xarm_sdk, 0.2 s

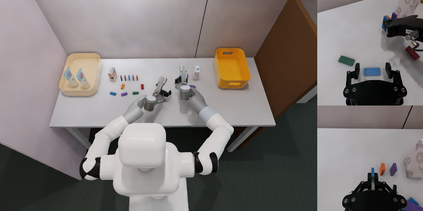R 683 -224 55, 87 -1 -50, -2 -100 -1, 6. L 585 -110 52, 74 -41 -53, -49 -87 0, 60. Camera -193 -46 1184, 50 -1 -87, -3 -100 -1
right.set_servo_cartesian([683.5, -224.4, 54.9, -179.1, -60.0, -2.0])
right.set_gripper_position(73)
left.set_servo_cartesian([584.7, -110.2, 52.1, 179.7, -57.9, -28.9])
left.set_gripper_position(732)

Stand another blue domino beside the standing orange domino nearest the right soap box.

right.set_servo_cartesian([687.9, -222.8, 51.7, -179.3, -60.1, -1.7])
right.set_gripper_position(0)
left.set_servo_cartesian([582.8, -110.6, 46.3, 179.8, -57.3, -28.0])
